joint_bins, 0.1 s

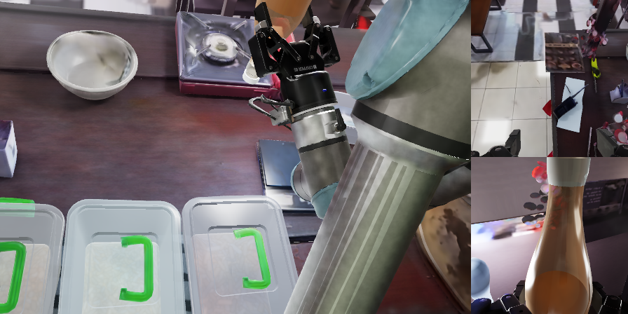R joints 67 -55 127 -285 -56 25, 568 -261 450, 86 25 46, -31 95 8, 76. L joints 108 -113 107 -111 -98 -163, 380 555 510, 46 0 -89, -1 -100 0, 88. Camera -1 -2 860, 56 -27 -79, -16 -96 22

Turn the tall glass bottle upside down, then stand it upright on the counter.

125 125 136 136 124 147 104 128 128 128 128 128 128 255
